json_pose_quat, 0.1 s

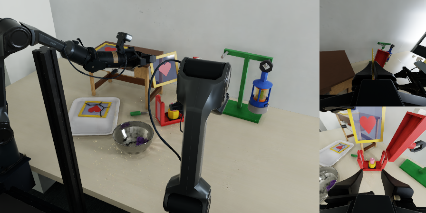R 407 -130 135, 58 62 -53, 73 -69 -1, 49. L 463 30 247, 77 -61 -16, -57 -78 25, 4. Camera -442 -448 706, 75 37 -54, 44 -90 0
{"right": {"position": [0.407, -0.130, 0.135], "rotation": [0.194, -0.804, -0.346, -0.443], "gripper": 0.049}, "left": {"position": [0.463, 0.030, 0.247], "rotation": [0.289, 0.746, -0.155, 0.579], "gripper": 0.004}}

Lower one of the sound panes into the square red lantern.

{"right": {"rotation": [0.194, -0.804, -0.347, -0.443], "gripper": 0.050}, "left": {"position": [0.460, 0.004, 0.256], "rotation": [0.249, 0.728, -0.248, 0.589], "gripper": 0.000}}
